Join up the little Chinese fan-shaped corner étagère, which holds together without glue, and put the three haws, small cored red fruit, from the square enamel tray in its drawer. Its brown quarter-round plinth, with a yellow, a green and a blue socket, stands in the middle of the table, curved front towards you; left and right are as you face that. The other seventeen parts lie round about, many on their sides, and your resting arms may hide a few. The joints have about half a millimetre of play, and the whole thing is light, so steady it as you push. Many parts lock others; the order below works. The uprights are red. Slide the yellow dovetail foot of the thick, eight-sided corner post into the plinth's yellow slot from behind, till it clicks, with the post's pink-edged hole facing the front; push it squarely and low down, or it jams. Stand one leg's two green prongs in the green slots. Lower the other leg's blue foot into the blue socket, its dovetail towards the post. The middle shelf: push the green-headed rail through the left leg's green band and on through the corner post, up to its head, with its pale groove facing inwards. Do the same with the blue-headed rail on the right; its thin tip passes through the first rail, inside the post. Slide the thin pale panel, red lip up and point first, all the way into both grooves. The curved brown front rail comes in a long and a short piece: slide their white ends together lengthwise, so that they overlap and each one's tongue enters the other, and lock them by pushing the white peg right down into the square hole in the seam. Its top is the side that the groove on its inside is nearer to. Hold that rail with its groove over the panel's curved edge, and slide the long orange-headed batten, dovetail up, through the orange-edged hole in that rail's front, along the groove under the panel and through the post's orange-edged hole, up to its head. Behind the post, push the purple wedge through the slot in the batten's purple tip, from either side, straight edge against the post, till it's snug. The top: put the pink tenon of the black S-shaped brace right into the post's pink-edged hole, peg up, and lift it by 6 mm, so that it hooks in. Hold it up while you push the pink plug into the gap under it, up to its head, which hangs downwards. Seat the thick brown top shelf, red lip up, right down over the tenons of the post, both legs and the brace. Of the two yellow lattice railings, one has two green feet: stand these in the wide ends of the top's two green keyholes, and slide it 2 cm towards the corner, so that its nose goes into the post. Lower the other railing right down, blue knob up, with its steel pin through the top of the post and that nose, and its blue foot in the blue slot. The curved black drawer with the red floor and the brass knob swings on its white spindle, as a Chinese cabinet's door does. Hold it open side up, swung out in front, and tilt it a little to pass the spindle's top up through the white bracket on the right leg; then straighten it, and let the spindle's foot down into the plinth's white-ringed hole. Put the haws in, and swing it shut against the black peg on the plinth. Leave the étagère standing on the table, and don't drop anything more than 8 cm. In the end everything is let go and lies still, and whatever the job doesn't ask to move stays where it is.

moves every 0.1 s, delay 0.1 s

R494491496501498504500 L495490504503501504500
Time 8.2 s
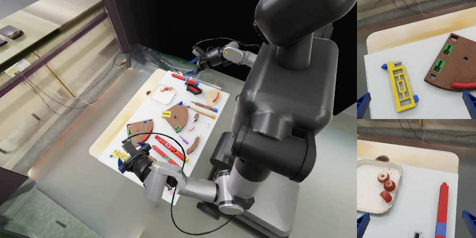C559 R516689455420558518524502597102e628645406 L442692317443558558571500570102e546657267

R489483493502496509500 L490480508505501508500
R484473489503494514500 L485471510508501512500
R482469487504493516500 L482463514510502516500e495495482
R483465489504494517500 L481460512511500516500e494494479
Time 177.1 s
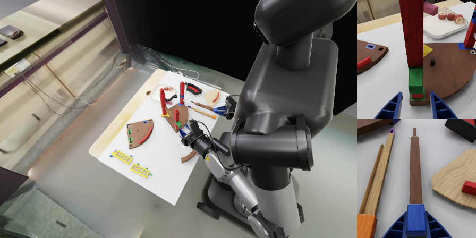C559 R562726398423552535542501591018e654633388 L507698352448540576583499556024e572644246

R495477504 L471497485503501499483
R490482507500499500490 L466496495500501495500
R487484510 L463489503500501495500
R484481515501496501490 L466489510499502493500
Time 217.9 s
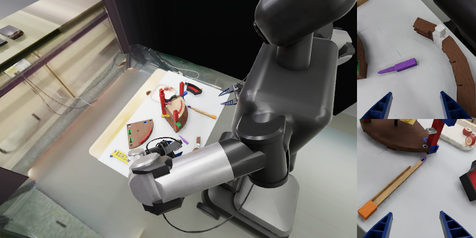C559 R567705403414551499488481597052e665612397 L503712327559567545549514414053e486610268

R502510488495512502500 L506511474491507499500
R500511486494513503500 L503510478492506500500
R500514483493516503500 L501510476491507501500
R498516478492519504500 L500506487494504501500
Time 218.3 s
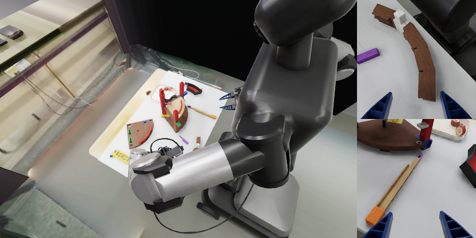C559 R567710398413548511507489599052e665618382 L505717316563572529540502408053e486612268

R497515478492519505500 L501502496e504507493
R498510485495511503500 Le505508490
R498510487497508502500 L502500500
R497509487498509503500
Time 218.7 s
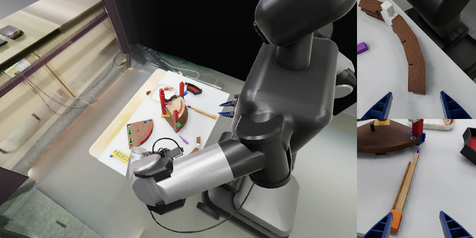C559 R566714392414545526528498596052e660623364 L504718314563573525537499407053e487613268

R496510485497510503500 L502500499
R497508488497508502500 L502500499
R499505492498504501500 L502500499e503505495
R499504493498503501500 L501501499e503505495
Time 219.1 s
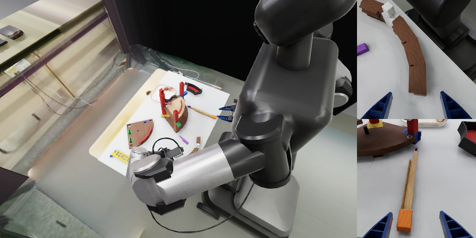C559 R564717387416542534538502592052e655626355 L504718314563573525537499407053e487613267

R499505494499504501500 L502500499
R498505493499504501500e495505499 L501501499
R498504493499503501500e497505502 L502501499
R497502493 L502500499
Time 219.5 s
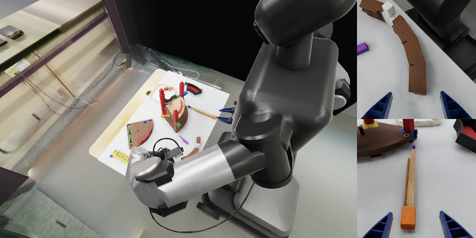C559 R564718386417541538544503590052e653627353 L504718314563573525537499407053e488614266

R499502497 L502500499
hold
hold
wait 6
R493509500494501503481 L509508503500500500493
